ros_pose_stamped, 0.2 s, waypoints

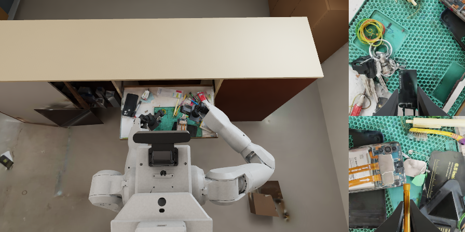R 450 -154 69, 7 30 -95, 97 -25 -1, 8. L 417 76 56, 23 -36 -91, -83 -56 1, 22. Camera 1 -36 1404, 32 -1 -95, -2 -100 0
right_pose: {position: {x: 0.4504, y: -0.1542, z: 0.0689}, orientation: {x: -0.782, y: -0.604, z: -0.123, w: 0.099}}
right_gripper: {position: 0.0079}
left_pose: {position: {x: 0.4172, y: 0.0757, z: 0.0565}, orientation: {x: 0.862, y: -0.458, z: 0.188, w: 0.108}}
left_gripper: {position: 0.0218}

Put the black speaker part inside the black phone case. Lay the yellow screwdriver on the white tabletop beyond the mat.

right_pose: {position: {x: 0.4745, y: -0.1279, z: 0.0867}, orientation: {x: -0.773, y: -0.613, z: -0.131, w: 0.097}}
right_gripper: {position: 0.0000}
left_pose: {position: {x: 0.4396, y: 0.1007, z: 0.0666}, orientation: {x: 0.875, y: -0.434, z: 0.189, w: 0.099}}
left_gripper: {position: 0.0000}
